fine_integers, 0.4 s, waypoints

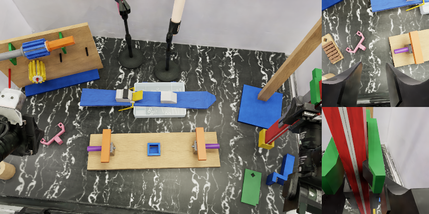R 359 -388 338, 99 -16 -1, -16 -99 1, 42. L 230 297 288, 77 -6 -64, -9 -100 -1, 37. Camera 57 -41 893, 41 3 -91, 10 -100 1
35858,-38751,33844,21445,-1610,21297,4179,22964,29716,28819,28131,-1266,13201,3674

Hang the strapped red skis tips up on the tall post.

40510,-39409,35446,21076,-1866,21603,0,22967,29690,28824,28117,-1275,13200,3746
